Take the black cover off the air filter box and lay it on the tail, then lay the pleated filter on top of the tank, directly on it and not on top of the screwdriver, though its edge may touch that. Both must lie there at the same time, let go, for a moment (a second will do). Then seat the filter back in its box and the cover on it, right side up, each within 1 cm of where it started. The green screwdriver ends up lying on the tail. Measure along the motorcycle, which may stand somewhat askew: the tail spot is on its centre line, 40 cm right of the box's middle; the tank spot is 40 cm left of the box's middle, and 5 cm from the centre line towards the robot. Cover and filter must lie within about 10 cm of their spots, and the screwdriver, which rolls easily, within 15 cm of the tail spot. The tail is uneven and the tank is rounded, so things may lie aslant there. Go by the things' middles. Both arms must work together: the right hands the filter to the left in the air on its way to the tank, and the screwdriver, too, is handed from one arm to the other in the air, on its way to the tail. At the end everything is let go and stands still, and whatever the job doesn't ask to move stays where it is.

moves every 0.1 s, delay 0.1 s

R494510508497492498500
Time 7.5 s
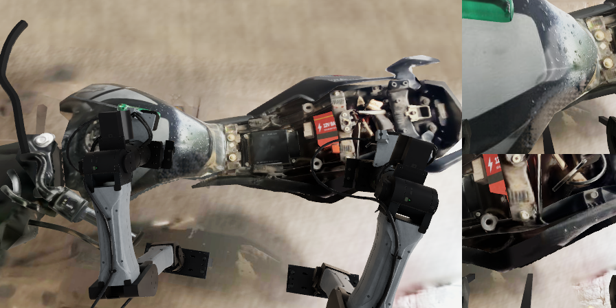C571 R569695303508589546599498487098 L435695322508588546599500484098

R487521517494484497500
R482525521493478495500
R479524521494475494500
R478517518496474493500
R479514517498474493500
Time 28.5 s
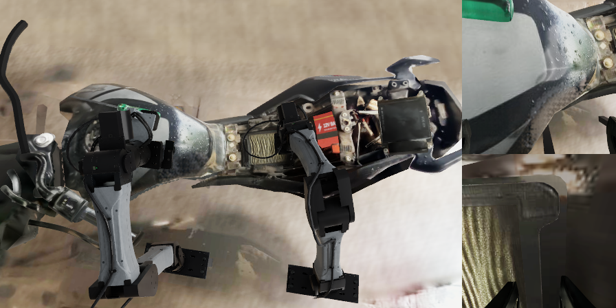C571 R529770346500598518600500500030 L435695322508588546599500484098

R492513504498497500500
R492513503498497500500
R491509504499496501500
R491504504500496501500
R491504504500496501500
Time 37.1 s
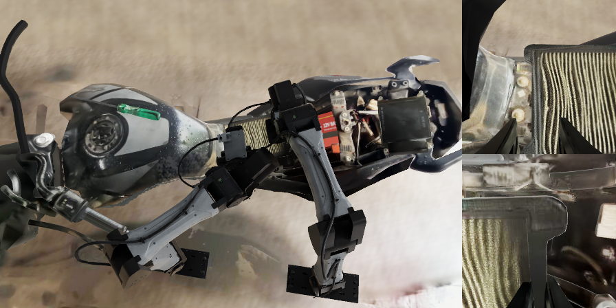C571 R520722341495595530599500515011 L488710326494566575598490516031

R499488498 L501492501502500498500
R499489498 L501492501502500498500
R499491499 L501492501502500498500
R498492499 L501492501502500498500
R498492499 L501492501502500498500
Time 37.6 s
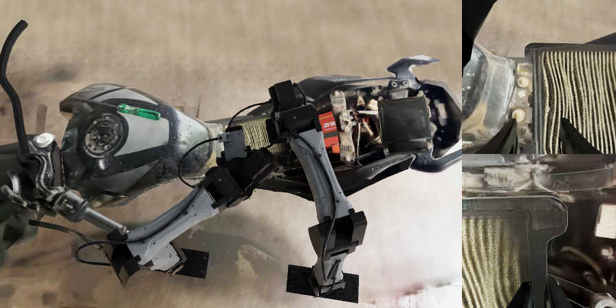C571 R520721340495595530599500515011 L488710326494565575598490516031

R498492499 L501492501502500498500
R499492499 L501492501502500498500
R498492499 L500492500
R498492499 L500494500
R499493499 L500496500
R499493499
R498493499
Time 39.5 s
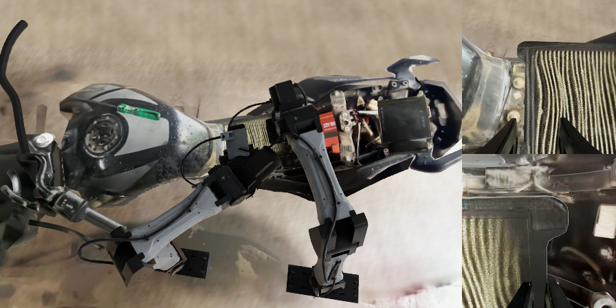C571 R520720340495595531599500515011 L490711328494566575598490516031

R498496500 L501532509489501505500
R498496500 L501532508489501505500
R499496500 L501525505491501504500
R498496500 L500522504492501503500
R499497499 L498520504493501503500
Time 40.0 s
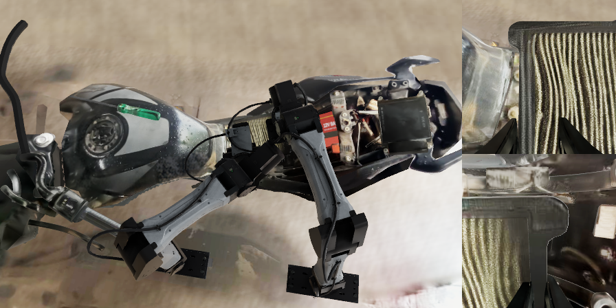C571 R520719340495595532599500515011 L490719330491571570598495517031

R499497499 L498521504493501504500
R499497499 L498522503493501504500
R499497499 L498515502494500502500
R499497499 L497508501496500501500
R499497499 L497507501497500500500
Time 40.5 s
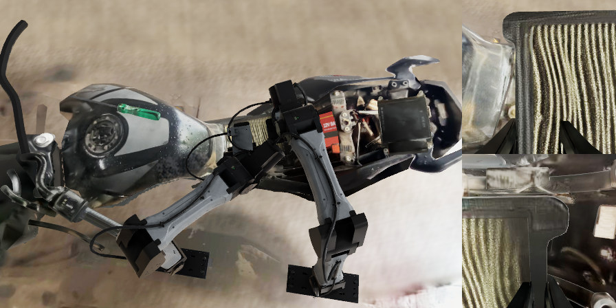C571 R520719340495595532599500515011 L490721330491573568599497516031

R499497499 L497508501497500501500
R499498499 L497508501497500501500
L497508501497500501500
L497508501497500501500
L497508501497500501500
L497508501497500501500
L497508501497500501500
L497507500497500501500
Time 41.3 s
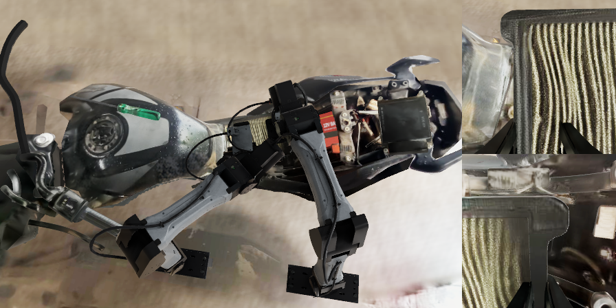C571 R520719340495595532599500515011 L490721331491573568599497516031

L498507500
L498506500
L498506500
L498506500
L498506500
L497506500
L498506500
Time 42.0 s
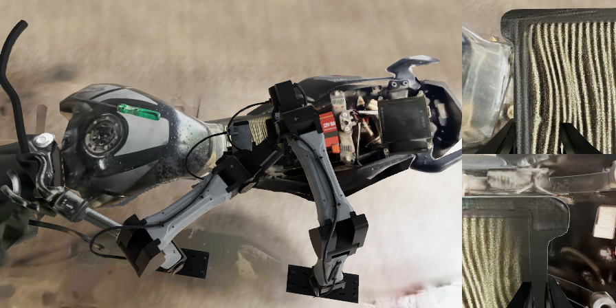C571 R520719340495594532599500515011 L490721331492574567599497516031

L498506500
L498506500
L498506500
L498506500
L498493492501500499500
L499480485504500496500
L496483488503500498500
L494487494502500499500
R503500501 L497494500501500500500
R503500501 L499498502
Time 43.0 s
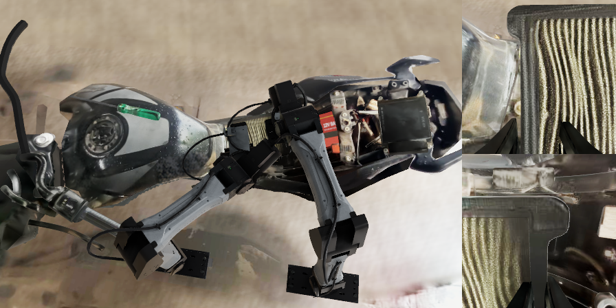C571 R519719340493595532599502516011 L488721329490575566599498517031

R503500501 L501500503500501500500
R503500501 L502503504
R503500501 L504504504499501500500
R502500501 L503506504
L502505504
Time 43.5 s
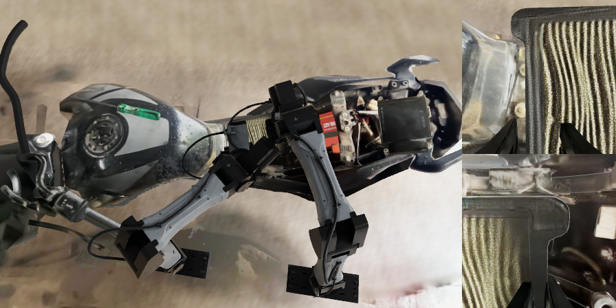C571 R520719340495594532599500516011 L488721330491575565599498516031

L500502502
L499500501
R498500500
R498500500
R498500500
R498500500
R498500500
R498500500
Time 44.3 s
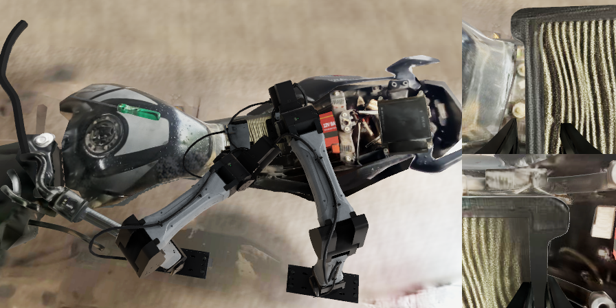C571 R521718340496594533599499515011 L489722331491576565599498516031

R498500500
R498500500
R498500500
R498500500
R498500500
R498500500
R498500500
R498500500 L499500500501500500470
L499500500501500500470
L501500500501500500487
L501500500501500500487
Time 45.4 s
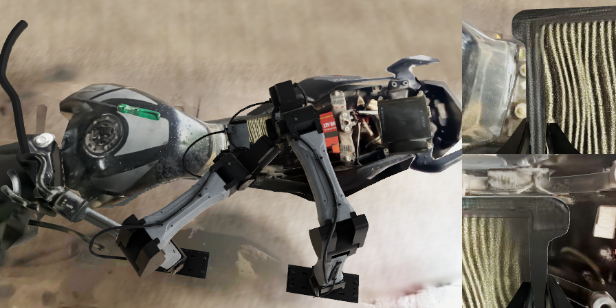C571 R520718340495594532599500515011 L488722331490576565599499516013

L501500500501500499488
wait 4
R499501500500500500519
R499501500499500500519
R500502499499501500515
R505506500499502497500 L501498498
R508508500499502495500 L502496499
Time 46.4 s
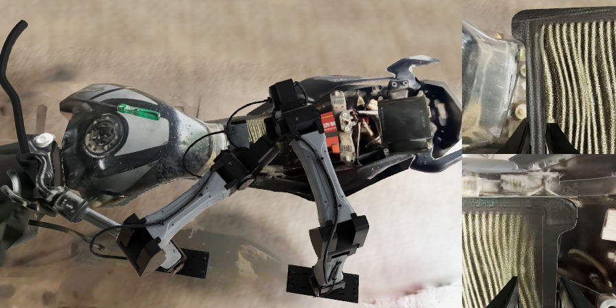C571 R518716340489594533598505517029 L488723331489576565599500516013

R509508501499502494500 L502497499
R510494495503503495500 L501496499
R511481489506503496500 L501496498
R512477487507503496500 L502497498
R522476482506505494510 L501497498
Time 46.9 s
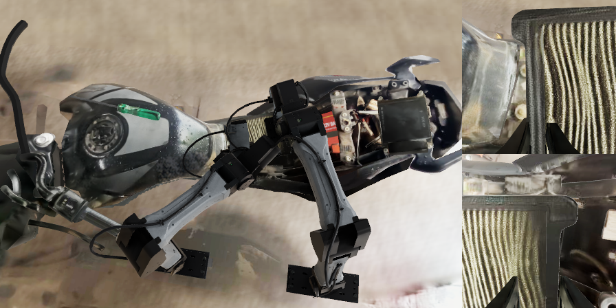C571 R518712339488592536598506518030 L488723331489575565599500516013

R531482480504506491510 L501497498
R534491484502507490500 L501496498
R541491482501507489519 L500498498
R549487480502508488519 L500498498
R553485479503508487509 L499499498
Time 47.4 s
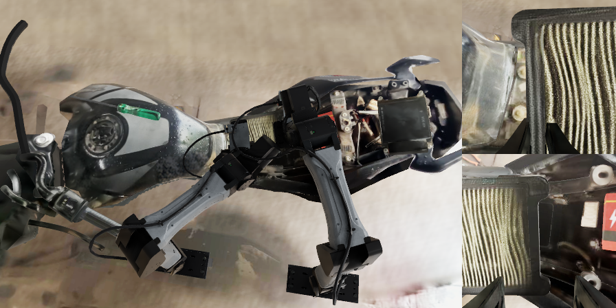C571 R524704333492591541599503515054 L489722331491575566599498516013

R542495486501507488500 L499499498
R544502488498507487518 L490492494499502501490
R547504488497508486518 L480485491499503501490
R554498486499510485508 L472478488498504501490
R543497488500508486500 L481476490500504498490
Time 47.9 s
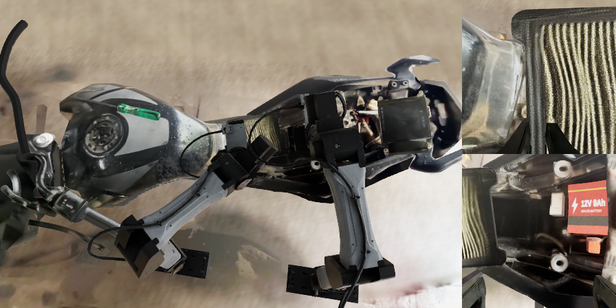C571 R537696327498590544600497509076 L484722331488576564599502516013

R544497489500508486513 L483470490501505497490
R547498490498508486513 L482468489500507497490
R555496489498509485506 L477461489500507497490
R546494491499508487500 L484462492502507495490
R546497494498507487508 L486458493503507495490
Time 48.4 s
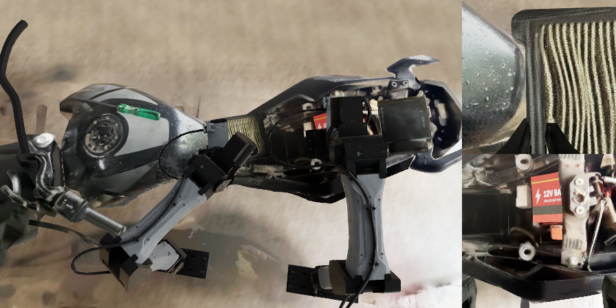C571 R550693323508589545599490503088 L473713328488576563599504514013

R549502495496507487508 L484456492503508495490
R555506496494508487500 L479451490503508495490
R546508497493507488500 L485455491504508494490
R547513499491506488500 L484458490504509495490
R551518501489506488500 L480462489503509497490
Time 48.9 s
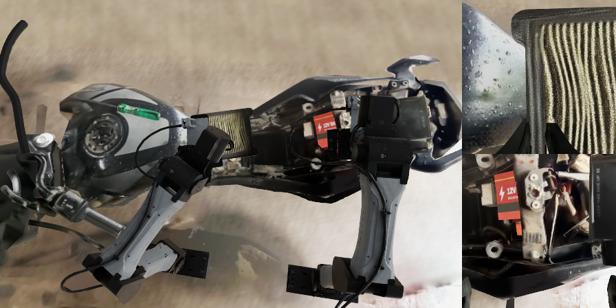C571 R563690321516588544599484497096 L464702327491576564599503510013

R558521501488507488500 L474461488503509498490
R546519500489506490500 L484465489504509497490
R545515497490505490500 L482468489504509497490
R548511496491506490500 L477471489503509498490
R555511495491507489500 L470470488504509499490
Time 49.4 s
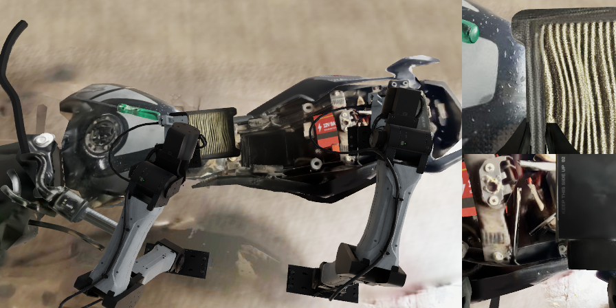C571 R577693322522590537598479494096 L451694325491576564600505508013

R543513495491506490500 L484473489505510498490
R540514495490505491500 L484478490505510499490
R542512496490505491500 L479484492504510500490
R548513495490506491500 L471487493504509502490
R537513494490505492500 L471490494505510503490
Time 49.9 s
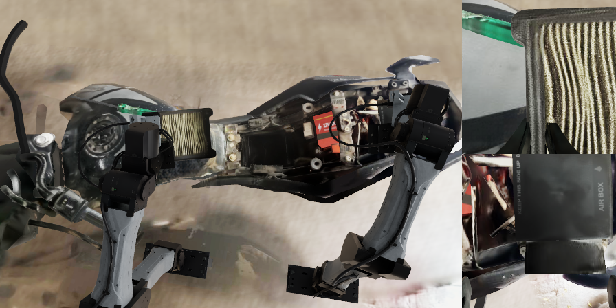C571 R590694322527590533596474491096 L436690323489575565599508508013

R525511493492504493500 L473495495504511503490
R516508493493504494500 L474500496502511503490
R515508493494504494500 L489499498502512501490
R516508493494505494500 L490498500503512501490
R515508493494505494500 L484498502503511500490
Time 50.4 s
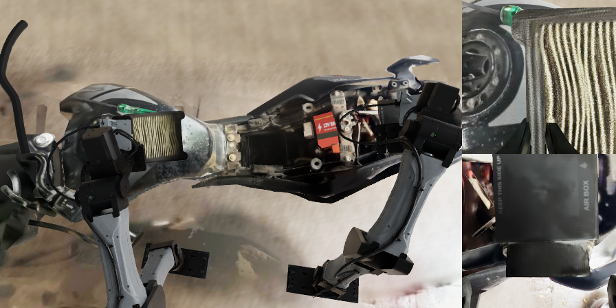C571 R594694322529590532596472492096 L419691323484574566599513509013

R515508493494505494500 L475499503502510501490
R516508493494505494500 L486499505502511500490
R515508494494504494500 L486496506503512501490
R515508494494504494500 L483492505505511501490
R515509494494505494500 L478490504506509502490
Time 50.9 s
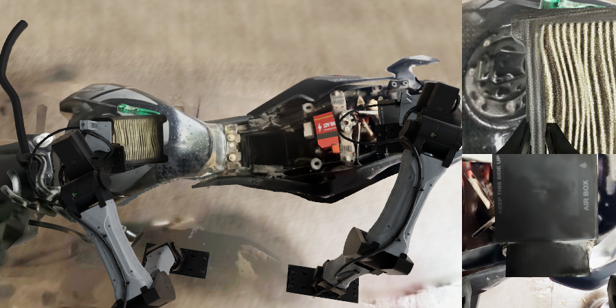C571 R594694322529590531596472492096 L405693323483575564598516507013

R515508494494505494500 L485487506507510502490
R515508493494505494500 L491484506508510502490
R515508494494505494500 L495482506508510502490
R515508494494504494500 L496480506508509501490
R515508494494504494500 L498479507508508502490
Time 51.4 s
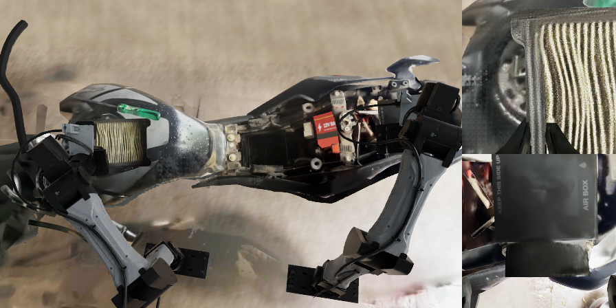C571 R594694322529590531596472492096 L393695322482574564598518506013

R515508494494505494500 L500478507509508502490
R515509494494505495500 L502479507509508502490
R515508494494505494500 L502479507508507501490
R515508494494504494500 L502479507508507501490
R515508494494505494500 L504479507508506501490
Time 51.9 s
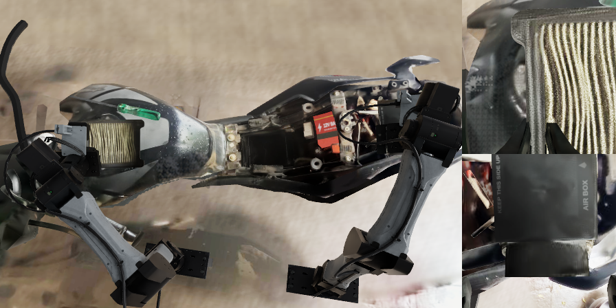C571 R594694322529590531596472492096 L389695322482573566598519505013

R515508494494505495500 L509479505508506501490
R515508494494505495500 L512478505508506501490
R515509494494504495500 L512479504507506500490
R515510494494505495500 L512479504507506500490
R515511494494505495500 L512479505508505501490
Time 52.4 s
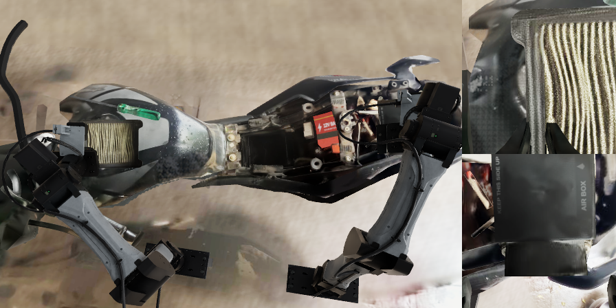C571 R594694322529590532596472492096 L388695322483573566598520504013

R515511494494505495500 L512479504507505500490
R515511494494505495500 L512480504507505500490
R515511494494505495500 L512479504507505500490
R515511494494504495500 L512479504507505500490
R515511494494504495500 L512479504507505500490
R515511494493505495500 L512479504507505500490
R515511494494505495500 L512479504507505500490
R515511494494505495500 L511483504506505500490
R515511494494505495500 L509489502505504500490
R515511494494505495500 L506493501503502500490
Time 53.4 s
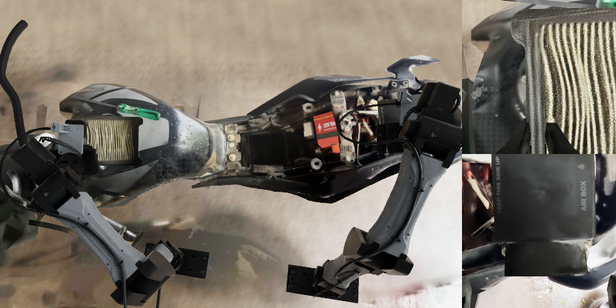C571 R594694322529590532596472492096 L390691323484570570598520502013

R515511494494505495500 L505495500
R515511494494505495500 L504496500
R515511494494505495500 L503496500
R514511494494504495500 L503496500
R511508495495503496500 L504496500
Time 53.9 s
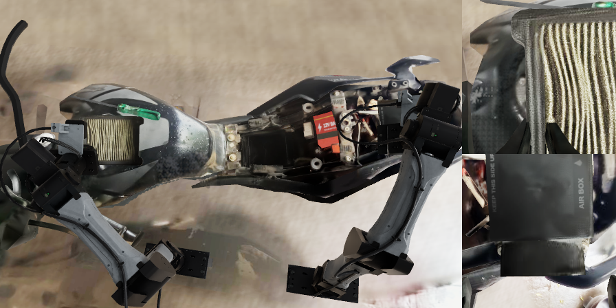C571 R595695321531590530595470491096 L390691323485569570598520502013

R507505497497502497500 L503496500
R505504498497502498500 L503496500
R504504498498502499500 L503496500
R504503498 L504496500
R503503498 L504496500
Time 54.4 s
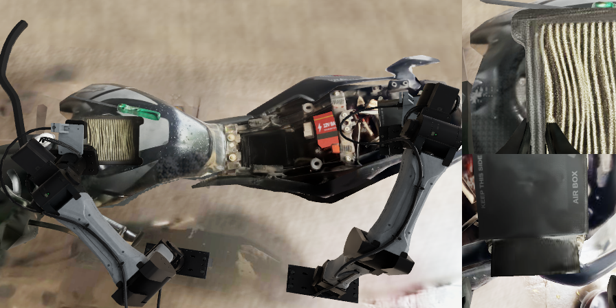C571 R597696321534590527594468490096 L390691323485569570598520502013

R503503498 L503497500
R503503498 L502497500
R503503499 L502497500
R503503499 L502498500
R503503499 L503498501
R503503499 L503498501
R503503499 L502498500
R503503499 L501498500
R502503499 L502498500
R501503500 L502497500
R500502500 L502497500
R500502500 L502497500
L502498500
R500502500 L502498500
L502498500
L501498500
L501498500
L501498500
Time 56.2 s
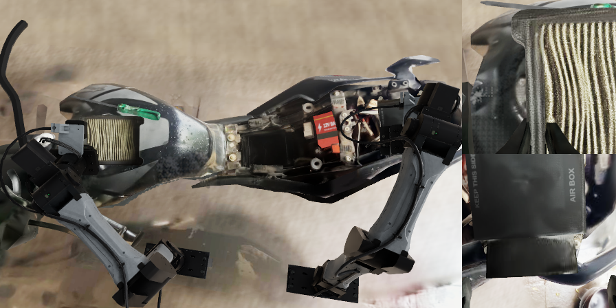C571 R598696321535590526594467489096 L390690323485569571598520502013

L501510503497501496490
L500520505494502492490
L498524506493502491490
L497526506493502492490
L499522504493502493490
L500519502494501495490
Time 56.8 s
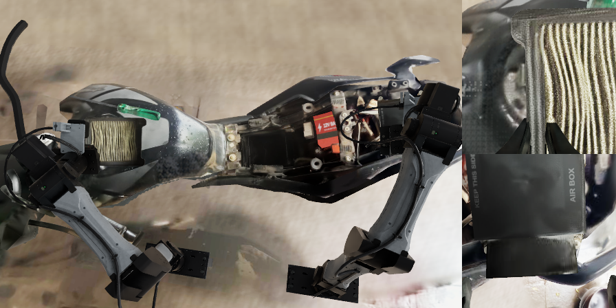C571 R598696321535590526594467489096 L391696324492575566599512499013

L499518502494501495490
L500516502495501496490
L499517501494501496490
L499514501495500497490
L500508500497500499490
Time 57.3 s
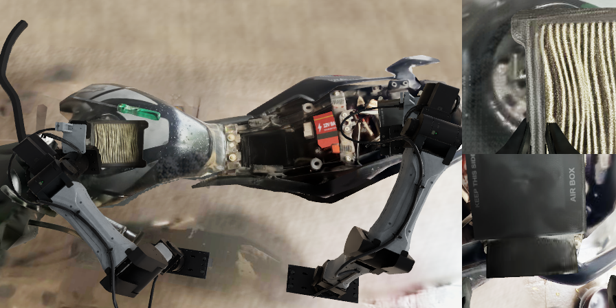C571 R598696321535590526594467489096 L391700324496578562600507499013

L500501499499500501490
L500502499
L500502499
L500502499
L500502499
L500502499
L500502499
L500502499
L500502499
L500502499
L500502499
L500502499
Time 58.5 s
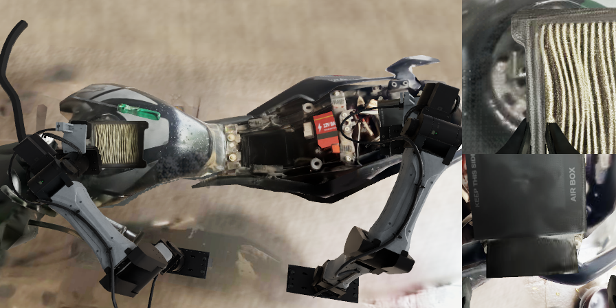C571 R598696321535590526594467489096 L391701324495579562600507499013

L500502499
L500502499
L500502499500500500515
L500502499500500500515
L500503500500500499512
L500504500
L500504500
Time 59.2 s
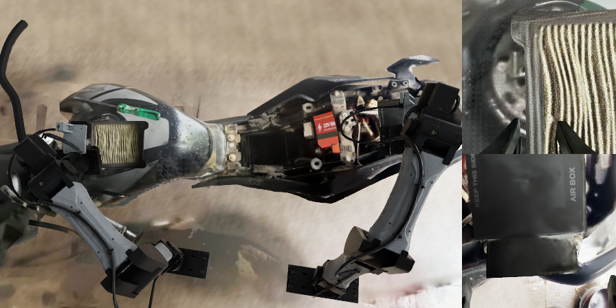C571 R598696321535590526594467489096 L391700324495578562600508499027

L500504500
L501488496505500503500
L502472491512501508500
L508462490515501510500
L514462492515502508500
L525482498506501501500
L533498504499499496500
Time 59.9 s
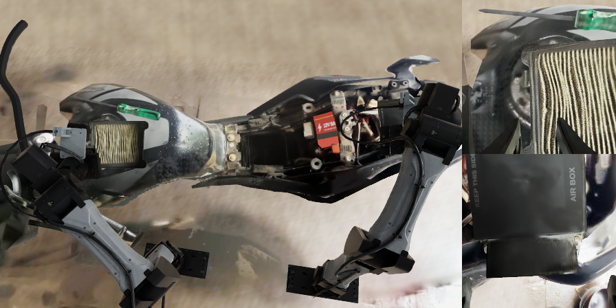C571 R598696321535590526594467489096 L394686320485566574598522500027

L525506505496498495500
L523508503493494495500
L525509503491493495500
L529509506491493495500
L523505507493491497500
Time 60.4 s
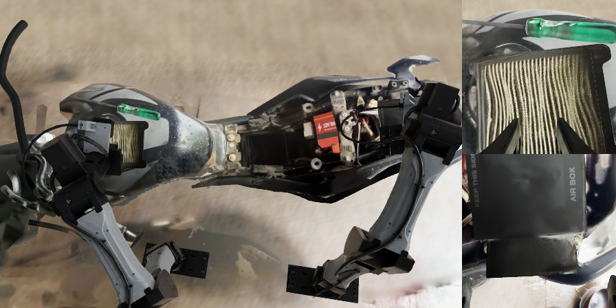C571 R598696321535590526594467489096 L410687322491571570598518494027

L517506507494491497500
L511506507494491498500
L507506506494491498500
L506504506495492498500
L504503506496493499500
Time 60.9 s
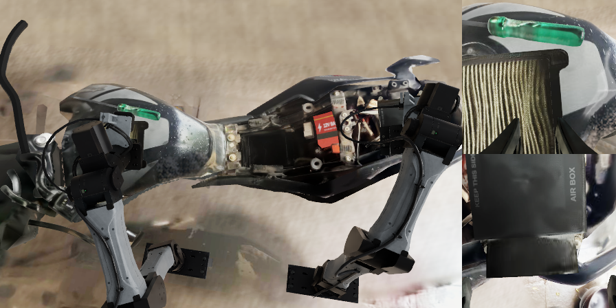C571 R598696321535590526594467489096 L420689324491576564599515496027

L503502505497494499500
L503503505497495499500
L503503505497496499500
L503503506497496499500
L500502504498497500500
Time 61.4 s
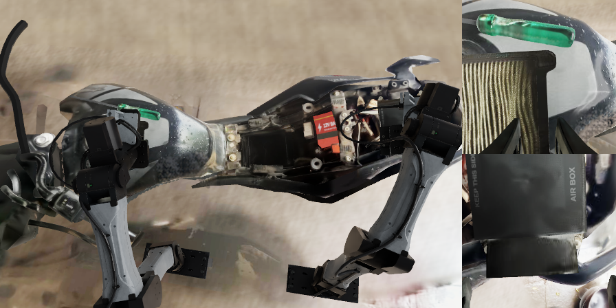C571 R598696321535590526594467489096 L424689325491578562599514498027

L498500502500497500500
L497500502
L497500502
L497500502
L497500502
L498500502
L498500502
L498500502
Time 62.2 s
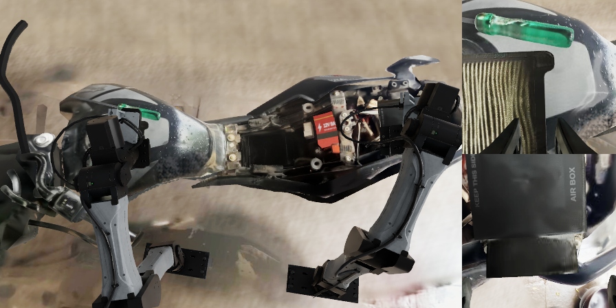C571 R598696321535590526594467489096 L424689325490578561599514499027

L498500502
L498500502
L498501502
L498501502
L498501502
L498501502
L496514505494498499500
L495526507489498498500
L495526507489498498500
L496527505488499498500
L496527502488499497500
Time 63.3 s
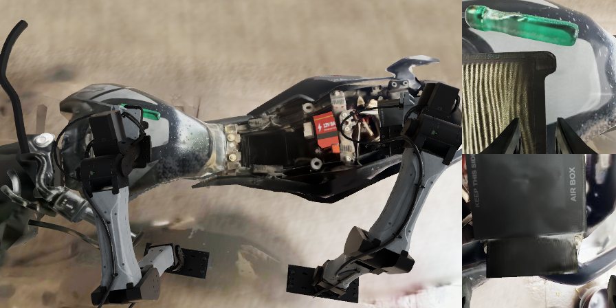C571 R598697321535590526594467489096 L424693327490582556599513499027

L496529502487499497500
L497529502488499497500
L498523500490499498500
L498522499490499498500
L498521498490499498500
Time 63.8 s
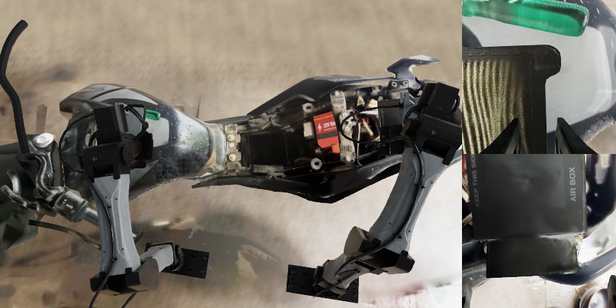C571 R598697321535590526594467489096 L423700329491587548599511498027

L498521499491499497500
L498519499492499498500
L499512497495499498500
L499507496497499499500
L499506495497500499500
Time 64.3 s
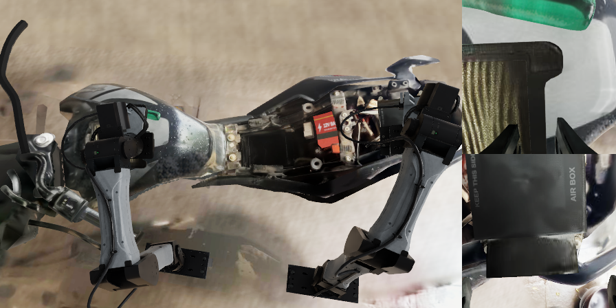C571 R598697321535590526594467489096 L423702329491590544599511498027

L499507495497500498500
L499507495497499499500
L499507495497499499500
L499507495497499499500
L499507495497500498500
L499507495497500499500
L499507495497499499500
L499507495497499499500
L500507495497499498500
L500507495497500499500
L500507495497500499500
L499507495497500499500
L499507495497500498473
L500507495497499498473
L499507495497499499490
L499507496497499499490
L499507496497500499490
L500490494505500500490
L500474493514500501490
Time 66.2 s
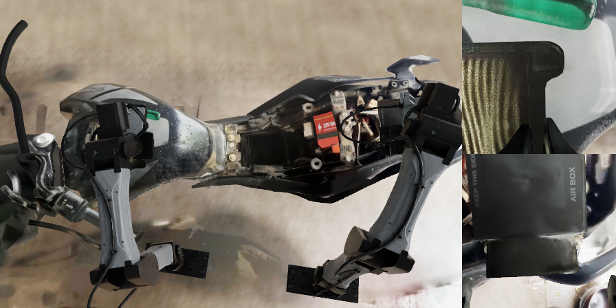C571 R598697321535590526594467489096 L423702329491590544599511498011

L505456494521499502490
L510448495524499503490
L522467499514498500490
L533482504505498497490
L536494506500497495490
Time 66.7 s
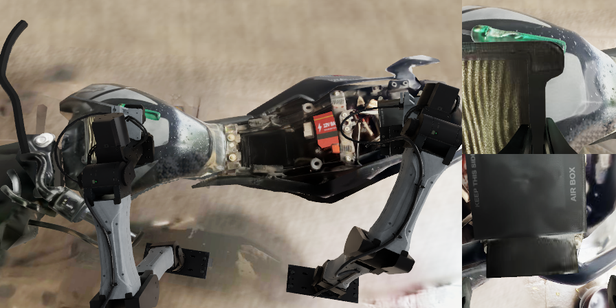C571 R598697321535590526594467489096 L428687327491576564599513499011

L536501506496495495490
L536505506494494496490
L536506507494494496490
L523503507497493497490
L524500505499493497490
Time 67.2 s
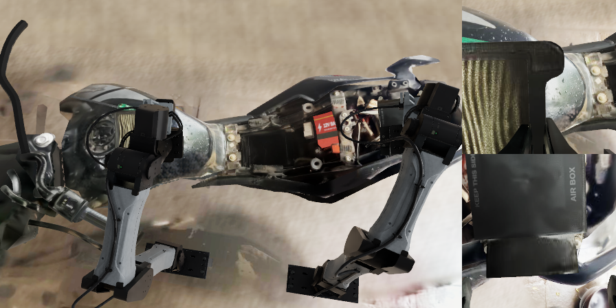C571 R598697321535590526594467489096 L446689329496581558600507497011

L529497503499494496490
L537496503499495495490
L524499504499495497490
L525501504499495497490
L529501504499495497490
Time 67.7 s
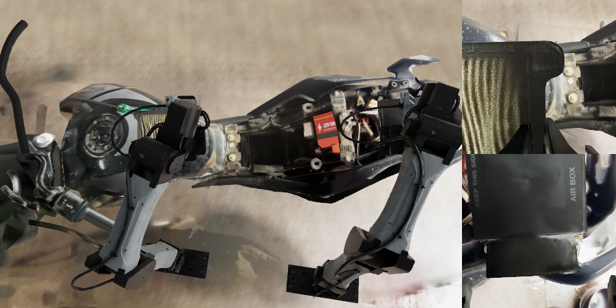C571 R598697321535590526594467489096 L460689329500583556600501499011

L538502505499496496490
L526503505499496498490
L525505506499495498490
L528505508500496498490
L537507510500497497490
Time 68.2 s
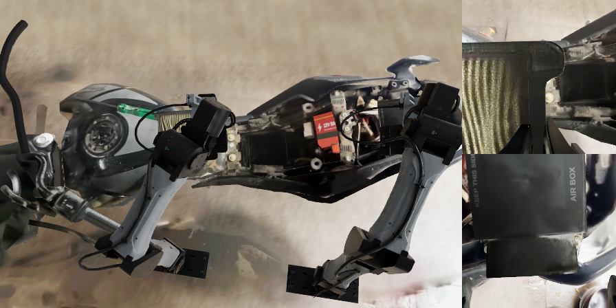C571 R598697321535590526594467489096 L473690330503584555600496500011

L527507509499497498490
L528508511500496497490
L531509513501497497490
L538512514501498497490
L528512511
